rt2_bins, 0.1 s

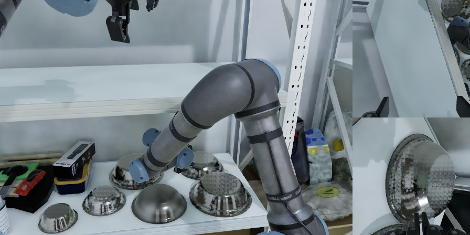R 646 -196 85, 47 -57 -67, 43 -51 74, 7. L 267 33 695, 75 -15 -64, -58 29 -76, 87. Camera -465 38 753, 92 -14 -37, -15 -99 0

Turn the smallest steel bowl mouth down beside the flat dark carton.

0 128 128 124 128 127 128 255 128 128 128 128 128 128 0
